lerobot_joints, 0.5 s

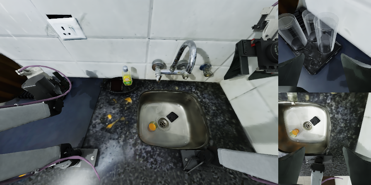R joints -11 87 110 -88 -4 -10, 274 -355 297, 43 0 -90, 0 -100 0, 87. L joints 17 85 27 43 -27 -6, 349 496 114, 69 69 -23, 71 -70 -1, 85. Camera 53 2 543, 51 1 -86, 1 -100 0
{"right_j1.pos": -10.9, "right_j2.pos": 86.7, "right_j3.pos": 110.5, "right_j4.pos": -88.4, "right_j5.pos": -4.3, "right_j6.pos": -9.6, "right_grip.pos": 100, "left_j1.pos": 17.2, "left_j2.pos": 85.0, "left_j3.pos": 26.9, "left_j4.pos": 43.3, "left_j5.pos": -27.4, "left_j6.pos": -6.4, "left_grip.pos": 97}

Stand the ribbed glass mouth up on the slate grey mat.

{"right_j1.pos": -10.9, "right_j2.pos": 86.7, "right_j3.pos": 110.5, "right_j4.pos": -88.4, "right_j5.pos": -4.3, "right_j6.pos": -9.6, "right_grip.pos": 100, "left_j1.pos": 19.9, "left_j2.pos": 96.6, "left_j3.pos": 35.8, "left_j4.pos": 46.0, "left_j5.pos": -24.9, "left_j6.pos": -5.6, "left_grip.pos": 98}
